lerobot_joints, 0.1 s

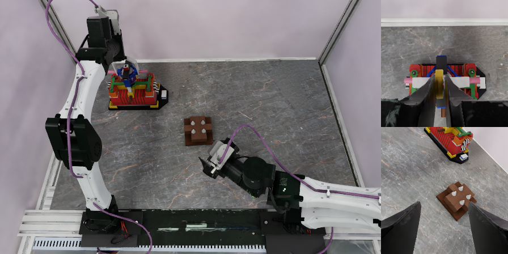R joints 74 51 32 10 26 -15, 164 -21 241, 67 73 -13, 73 -60 33, 60. L joints -3 110 109 -31 -2 -2, 546 286 272, 85 0 -52, 0 -100 1, 9. Camera -172 6 956, 50 3 -86, 1 -100 -3
{"right_j1.pos": 74.4, "right_j2.pos": 50.9, "right_j3.pos": 32.1, "right_j4.pos": 9.6, "right_j5.pos": 26.3, "right_j6.pos": -15.2, "right_grip.pos": 71, "left_j1.pos": -2.5, "left_j2.pos": 110.4, "left_j3.pos": 109.3, "left_j4.pos": -30.5, "left_j5.pos": -1.9, "left_j6.pos": -2.0, "left_grip.pos": 10}

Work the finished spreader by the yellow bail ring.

{"right_j1.pos": 74.4, "right_j2.pos": 50.9, "right_j3.pos": 32.1, "right_j4.pos": 9.6, "right_j5.pos": 26.3, "right_j6.pos": -15.2, "right_grip.pos": 72, "left_j1.pos": -2.4, "left_j2.pos": 110.3, "left_j3.pos": 108.8, "left_j4.pos": -32.2, "left_j5.pos": -2.0, "left_j6.pos": -1.6, "left_grip.pos": 0}
